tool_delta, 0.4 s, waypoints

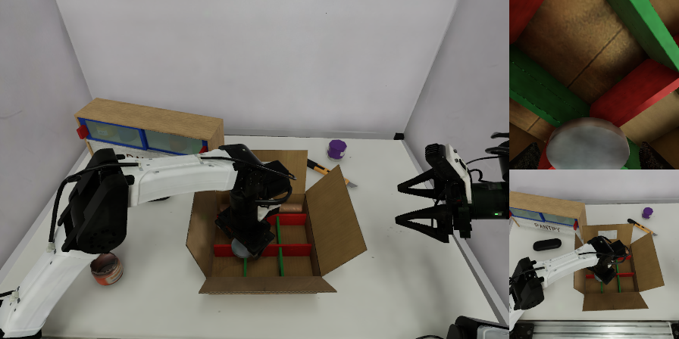R 269 404 365, -85 42 32, -36 -1 -93, 78. L -11 621 425, 1 100 -1, 73 -1 -69, 82. Camera 678, 1 67 74, 100 -2 0

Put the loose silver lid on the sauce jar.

R500500500500500500501 L501499500500500500446
